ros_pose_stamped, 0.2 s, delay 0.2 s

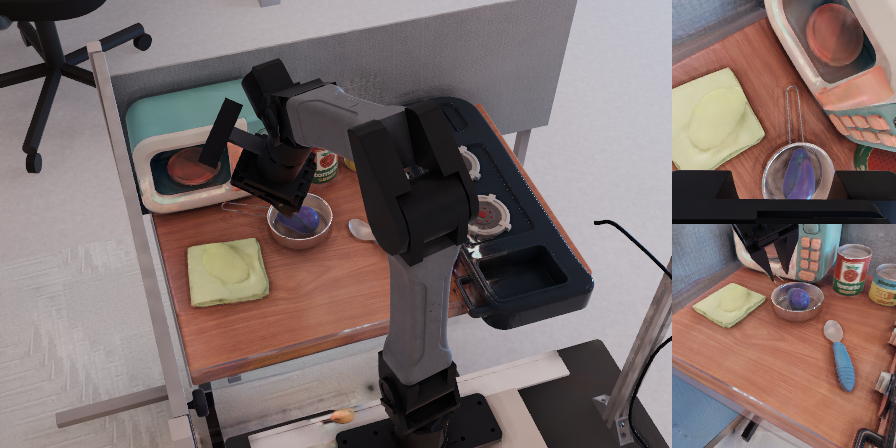R 359 59 90, 38 18 -91, 80 -55 23, 24. Camera -486 266 999, 64 -21 -74, -31 -95 0
pose: {position: {x: 0.3593, y: 0.0591, z: 0.0898}, orientation: {x: 0.855, y: 0.472, z: 0.217, w: 0.014}}
gripper: {position: 0.0238}

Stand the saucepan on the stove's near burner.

pose: {position: {x: 0.3533, y: 0.0614, z: 0.0282}, orientation: {x: 0.842, y: 0.503, z: 0.197, w: -0.006}}
gripper: {position: 0.0231}
